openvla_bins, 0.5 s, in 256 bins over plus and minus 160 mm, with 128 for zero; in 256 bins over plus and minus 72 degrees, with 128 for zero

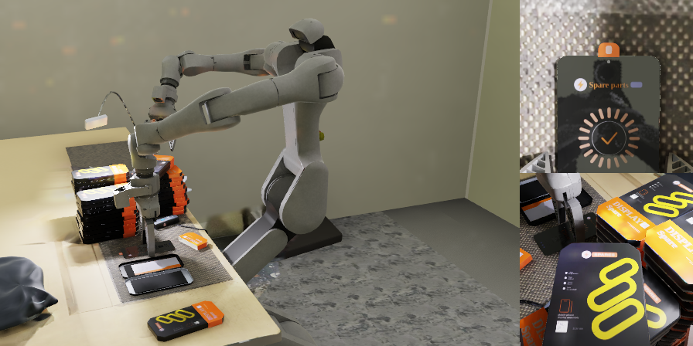R -371 -94 2170, -12 91 -39, -98 -6 17, 111. L -351 230 1916, -2 94 33, -39 -31 87, 80. Base. Camera 887, 0 -94 -34

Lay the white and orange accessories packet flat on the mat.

128 128 128 128 128 128 238 147 126 84 127 129 128 143 128 128 128
